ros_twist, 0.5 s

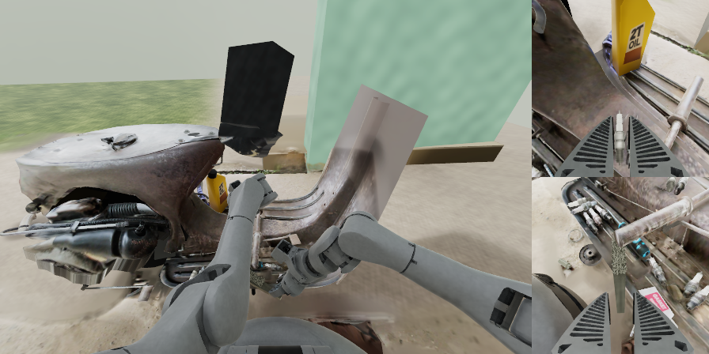R 436 -4 51, 26 37 -89, 82 -57 0, 40. L 690 149 116, 51 31 -80, 61 -79 9, 25. Base. Camera 35 26 735, 84 0 -54, 0 -100 0

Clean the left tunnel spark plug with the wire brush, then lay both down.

right_twist: {linear: {x: 0.000, y: 0.001, z: -0.008}, angular: {x: 0.00, y: 0.01, z: -0.01}}
right_gripper: {position: 0.042}
left_twist: {linear: {x: 0.003, y: -0.001, z: 0.000}, angular: {x: 0.00, y: -0.01, z: 0.00}}
left_gripper: {position: 0.025}
cmd_vel: {linear: {x: 0.000, y: 0.000}, angular: {z: 0.000}}
